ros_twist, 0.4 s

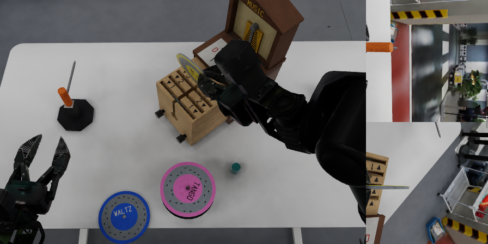R 518 -45 295, 70 46 -56, 66 -72 23, 4. L 432 300 170, 98 -10 -15, -10 -100 -1, 45. Camera 139 -4 858, 44 1 -90, 0 -100 -1

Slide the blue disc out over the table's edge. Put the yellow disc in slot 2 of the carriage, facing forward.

right_twist: {linear: {x: 0.009, y: 0.020, z: -0.005}, angular: {x: 0.16, y: 0.21, z: -0.05}}
right_gripper: {position: 0.000}
left_twist: {linear: {x: 0.000, y: 0.000, z: 0.000}, angular: {x: 0.00, y: 0.00, z: 0.00}}
left_gripper: {position: 0.044}
